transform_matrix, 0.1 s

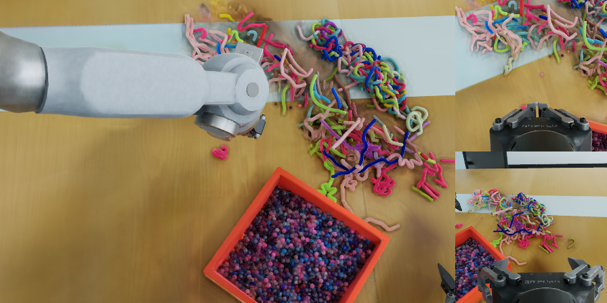R 293 -342 169, 77 22 -60, 26 -97 -2, 102. L 506 29 88, 24 -6 -97, -24 -97 0, 5. Camera 114 15 1009, 35 3 -94, 10 -100 0
right matrix: 0.582 0.256 0.772 0.293 0.135 -0.966 0.219 -0.342 0.802 -0.023 -0.597 0.169; gripper: 0.102
left matrix: 0.942 -0.238 0.235 0.506 -0.230 -0.971 -0.060 0.029 0.243 0.002 -0.970 0.088; gripper: 0.005

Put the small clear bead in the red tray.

left matrix: 0.941 -0.245 0.235 0.474 -0.236 -0.970 -0.065 0.007 0.244 0.005 -0.970 0.094; gripper: 0.000
